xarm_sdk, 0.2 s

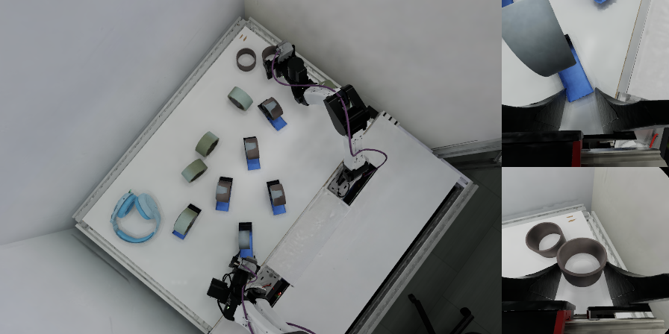R 544 -489 50, 90 -31 -31, -32 -95 0, 82. L 125 218 23, 25 -78 -57, -95 -30 -1, 59. Camera 292 -6 1184, 4 -6 -100, -78 -62 1
right.set_servo_cartesian([543.8, -488.7, 49.5, -180.0, -71.7, -19.0])
right.set_gripper_position(762)
left.set_servo_cartesian([125.1, 217.9, 22.6, -179.3, -55.5, -72.8])
left.set_gripper_position(547)

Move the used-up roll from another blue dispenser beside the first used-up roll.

right.set_servo_cartesian([542.5, -489.5, 36.2, -180.0, -71.6, -18.9])
right.set_gripper_position(725)
left.set_servo_cartesian([125.3, 217.7, 22.4, -179.4, -55.5, -72.8])
left.set_gripper_position(274)
